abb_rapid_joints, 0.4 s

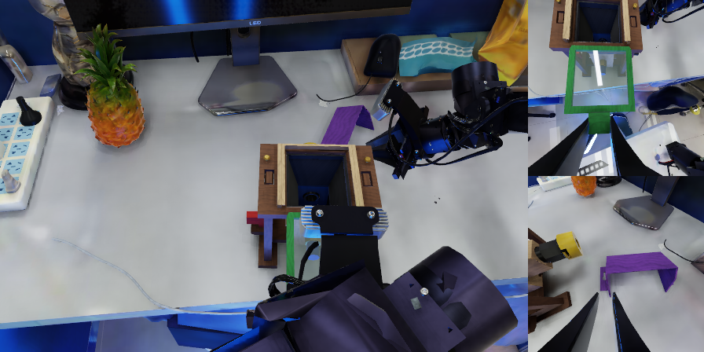R joints -15 117 78 -22 -45 -51, 476 -308 69, 49 59 -64, 74 -67 -5, 19. L joints -77 116 108 -61 -30 -53, 206 -122 180, 52 -17 -83, -28 -96 2, 26. Camera 71 -12 607, 59 -15 -80, -25 -97 0
T_ROB_R: MoveAbsJ [-15.4,117.1,78.2,-22.3,-45.1,-50.9], vmax, fine, tool0;
T_ROB_R: g_MoveTo 19.0;
T_ROB_L: MoveAbsJ [-76.8,116.0,108.2,-61.4,-30.4,-52.7], vmax, fine, tool0;
T_ROB_L: g_MoveTo 26.0;

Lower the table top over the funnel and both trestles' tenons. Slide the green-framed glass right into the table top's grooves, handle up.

T_ROB_R: MoveAbsJ [-16.3,119.9,76.6,-17.0,-50.4,-54.4], vmax, fine, tool0;
T_ROB_R: g_MoveTo 18.5;
T_ROB_L: MoveAbsJ [-76.9,116.3,108.5,-62.3,-31.6,-52.8], vmax, fine, tool0;
T_ROB_L: g_MoveTo 0.0;
